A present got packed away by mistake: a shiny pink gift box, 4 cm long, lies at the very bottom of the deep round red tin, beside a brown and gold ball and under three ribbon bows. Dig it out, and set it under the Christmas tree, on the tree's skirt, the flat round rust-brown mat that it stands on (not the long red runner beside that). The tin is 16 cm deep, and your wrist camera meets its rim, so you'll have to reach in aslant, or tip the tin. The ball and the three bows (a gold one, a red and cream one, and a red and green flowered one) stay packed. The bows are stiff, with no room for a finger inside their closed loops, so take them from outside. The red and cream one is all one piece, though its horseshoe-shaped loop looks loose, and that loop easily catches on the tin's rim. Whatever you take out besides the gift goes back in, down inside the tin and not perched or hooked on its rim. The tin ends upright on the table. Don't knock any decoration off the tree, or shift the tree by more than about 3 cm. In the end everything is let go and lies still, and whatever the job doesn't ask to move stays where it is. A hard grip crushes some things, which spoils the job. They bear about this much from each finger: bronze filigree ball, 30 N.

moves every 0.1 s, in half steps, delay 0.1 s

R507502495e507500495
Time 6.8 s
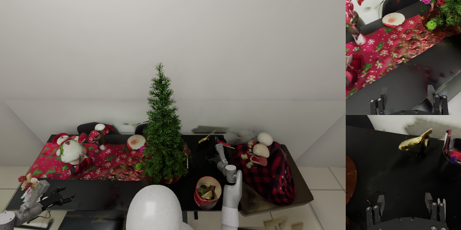C546 R569774410478560577596501527071e570760284 L362737336543557570585501447070e378701224

R528506480500498496500e522496480
R560510461499496492500e546490462
R582510439497492488500e565480444
R595502422497488484500e583468429
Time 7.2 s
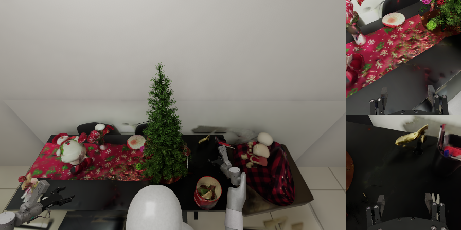C546 R576774404477560577595498530071e575759279 L362737336543557570585501447070e378701224

R594492410496482480500e594450418
R585480405492476475500e600432419
R565468403491468471500e599412423
R537458407491460471500e596394432
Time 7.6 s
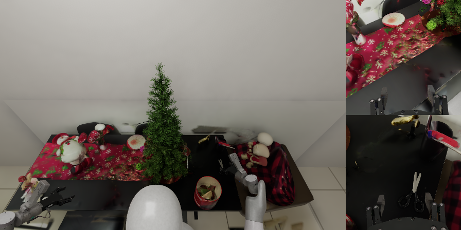C546 R592770387473565572588487545071e593748265 L362737336543557570585501447070e378701224

R506454412487452471500e589380450
R477458418483446470500e577372473
R451464423480442474500e565372494
R434474426476442478500e551378513
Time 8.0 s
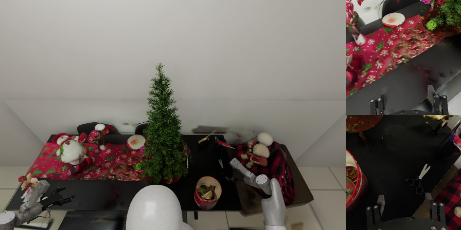C546 R590760370463575554563478574071e610725256 L362737336543557570585501447070e378701224

R426484429476442482500e538390528
R426492435477446486500e525406534
R435500444479456488500e517426538
R450502455483466490500e509448533
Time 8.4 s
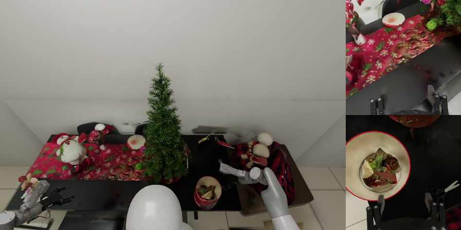C546 R575756357455586525528486595071e617705260 L362737336543557570585501447070e378701224

R470502473490478495500e504468520
R489502489496492498500e501486508
R498504496
hold
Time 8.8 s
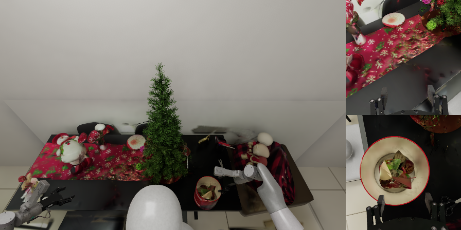C546 R569756352455588515515491598071e618699264 L362737336543557570585501447070e378701224

hold
hold
R486510497494498495500
R472518493489498489500
R459528486481498484493
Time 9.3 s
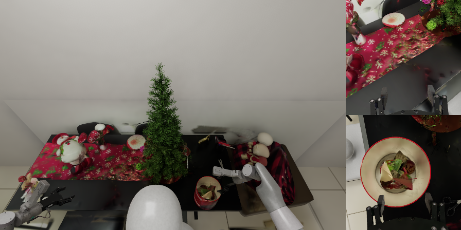C546 R567757352457589512515494599071e618696267 L362737336543557570585501447070e378701224

R451532486478498482493
R461528486484496482494
R475522490489494487500
R488512495492498495500
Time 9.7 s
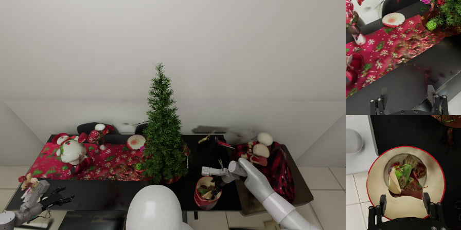C546 R559762350467594501514504599064e617685278 L362737336543557570585501447070e378701224

R498506498
hold
hold
hold
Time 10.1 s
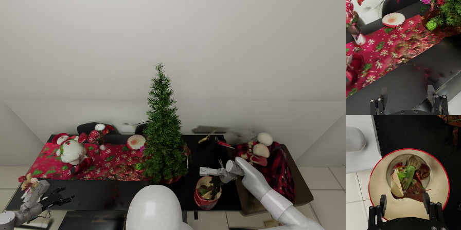C546 R558763349468595499513506599064e616682282 L362737336543557570585501447070e378701224

R490518501499490494500
R478536504495480489500
R470554501491474485500
R468566501491474485500
R472566493493482491500
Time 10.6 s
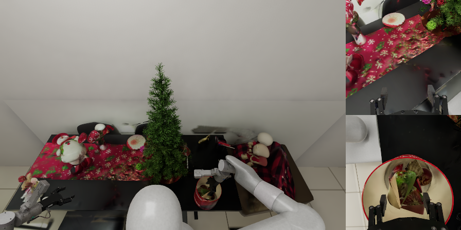C546 R554771351475597492501508600064e612678292 L362737336543557570585501447070e378701224

R481562490494490495500
R487550491
R491540491e503536512
R495522493500500500460e508534499
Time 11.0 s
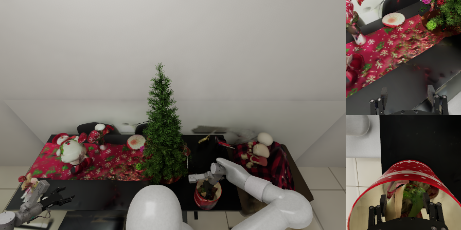C546 R550782350480597489495510599064e607678302 L362737336543557570585501447070e378701224

R497512492498502502460
R498504496498500500460
R500502500500500500468
R500500500500500500478e504510496
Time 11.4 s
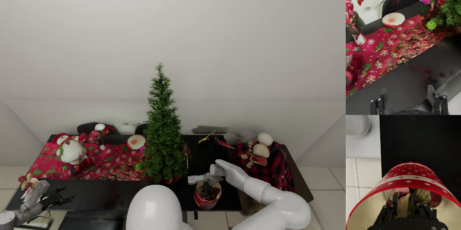C546 R549784349479597488495511599024e608681302 L362737336543557570585501447070e378701224

R500500500500500500478e504510496
R500500498500500500478
hold
hold
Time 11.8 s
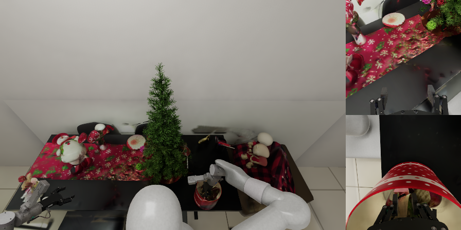C546 R549784349479597488495511599024e608682302 L362737336543557570585501447070e378701224

hold
hold
hold
hold
R500470498500502502490
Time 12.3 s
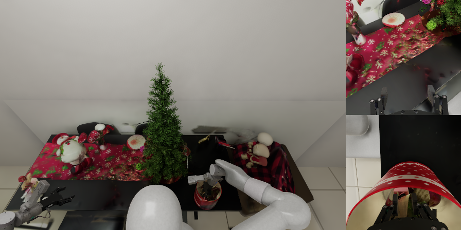C546 R549784349480597489495511599024e609682301 L362737336543557570585501447070e378701224

R500440498
R501406506507502507490
R501388506513502509490
R505410512510500505490
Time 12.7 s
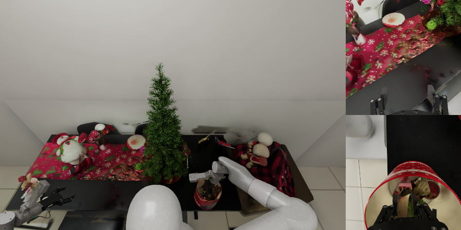C546 R550771348477597489495510599024e611681296 L362737336543557570585501447070e378701224

R507436515
R505470511
R501488508
R500498504
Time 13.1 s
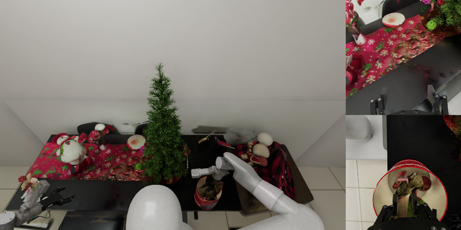C546 R550760349475597492495507600024e613679290 L362737336543557570585501447070e378701224

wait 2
R514492521512504499490
R526486541524506496490
R557486559532506497490
R584490570536504499490
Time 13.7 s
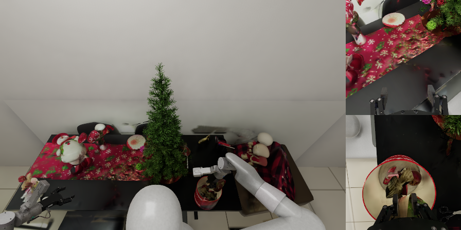C546 R555759355478597504497495600024e614681287 L362737336543557570585501447070e378701224

R605514562526502504490
R612538550513498507490
R589578540506502505490
R561608532504508504490
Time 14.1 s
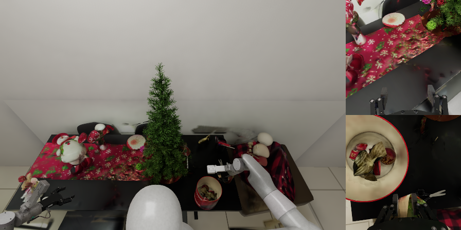C546 R575763368475595520496478597024e617686280 L362737336543557570585501447070e378701224

R533624517500508504490
R519628510498510502490
R508626505496510500490
R502624502496510500490
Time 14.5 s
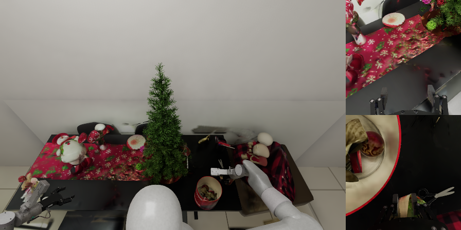C546 R581786374474593525504475597023e615687287 L362737336543557570585501447070e378701224

R500596496496504500490e476504560
R501570490e480502546
R500532498498500498520
R498512500498500500520
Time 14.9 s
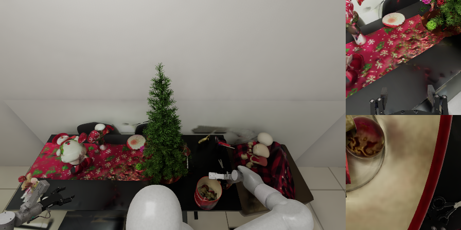C546 R582802374475594525507476597024e611688297 L362737336543557570585501447070e378701224

R500504498500500500516
hold
hold
hold
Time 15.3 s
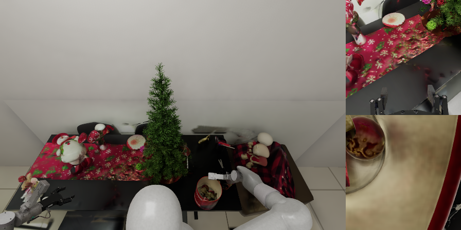C546 R581803374475594525507476597041e611688298 L362737336543557570585501447070e378701224

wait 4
R505468494
R511436489498500500500
R515398485492512503506
R518376480487522507506
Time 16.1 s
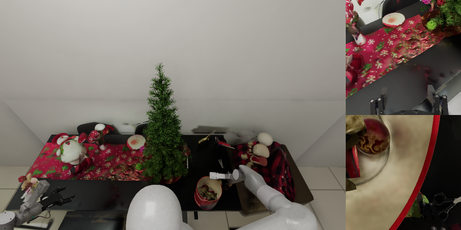C546 R583795371476595521508480598042e613687292 L362737336543557570585501447070e378701224

R508366475487528509510
R501366472485532509507
R465382463489534505507
R436400456494534501500
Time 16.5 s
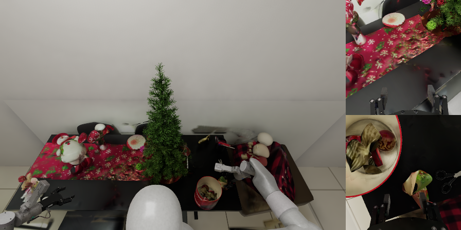C546 R584771363476596513530495595053e617687278 L362737336543557570585501447070e378701224

R415442438488528505500
R412478432484522505500
R435500442484514503500
R457506460486506503500
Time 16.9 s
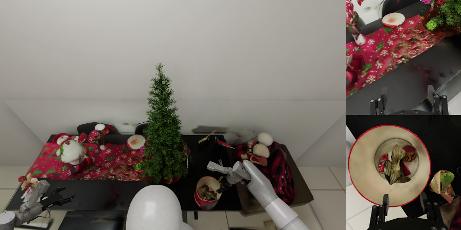C546 R569762350476597508549505587055e618690272 L362737336543557570585501447070e378701224

R482504482492502501500
R497502494
hold
hold
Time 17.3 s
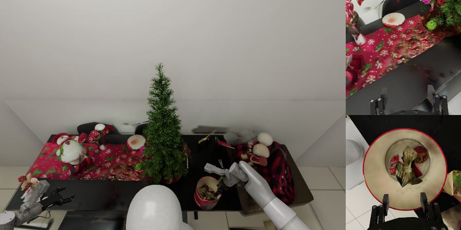C546 R565763346475597504551510585055e618689274 L362737336543557570585501447070e378701224

hold
R489508507503488494500
R480516516507474487500
R476538516500460476500
R475558514493454469500
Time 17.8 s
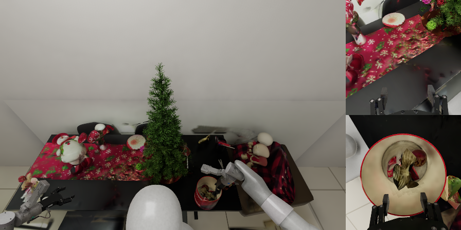C546 R563765349481598504541504591055e616685280 L362737336543557570585501447070e378701224

R490572501479462464500
R501580490469474463500
R507580487476484472500
R508580481484492482500e479558556
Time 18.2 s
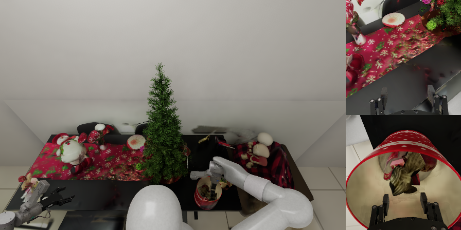C546 R562779350505599489520510597055e606676303 L362737336543557570585501447070e378701224

R504564480489498493500
R500550482494500499500
R501526490498500500460
R500510496498500500460
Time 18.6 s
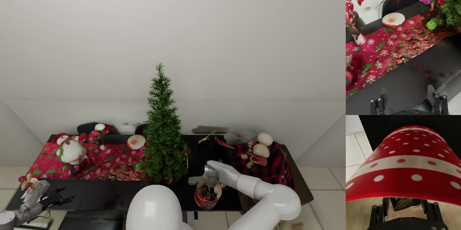C546 R563790347511598483519514597050e604684309 L362737336543557570585501447070e378701224

R500502500500500500460
R500502500500500500460
R500502502500500500460
R500500502500500500460
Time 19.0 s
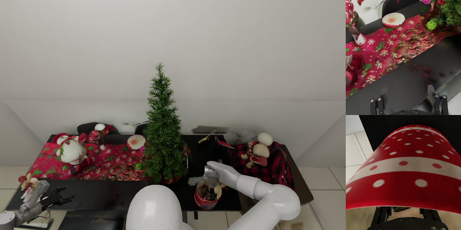C546 R563791346511598483519515597043e604684309 L362737336543557570585501447070e378701224

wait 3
R500474502502500502490
R500450504506500503490
R497422514519502508490
R496404518529502513490
R496400518529502513490
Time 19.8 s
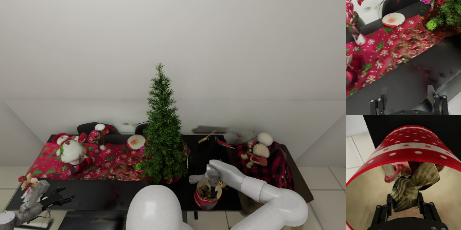C546 R562779348508599491518507598043e607681302 L362737336543557570585501447070e378701224

R497406516527502510490
R499430506520502506490
R502450500514500501490
R502476498506500501490
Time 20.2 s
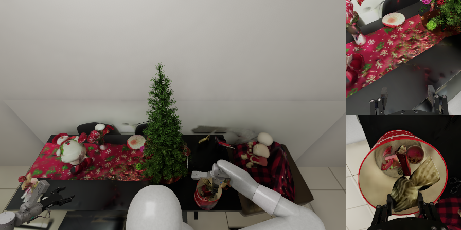C546 R562763350502600507519493598043e613680289 L362737336543557570585501447070e378701224

R500492498
Re498492498
hold
hold
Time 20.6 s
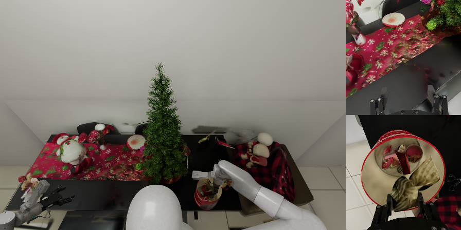C546 R562762349502600508519492598043e614680287 L362737336543557570585501447070e378701224

hold
hold
hold
hold
